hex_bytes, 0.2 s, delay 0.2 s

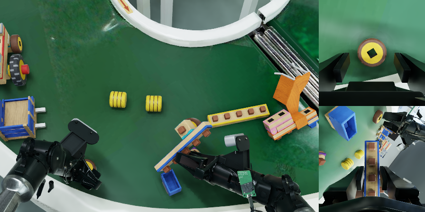R 51 897 307, -83 30 48, -49 -80 -36, 31. L -185 979 304, 16 97 20, 80 -1 -60, 69. Camera 1019, 0 90 43, 100 0 0

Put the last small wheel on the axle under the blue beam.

800800800800800800FFF82C7FF81B80783080C027
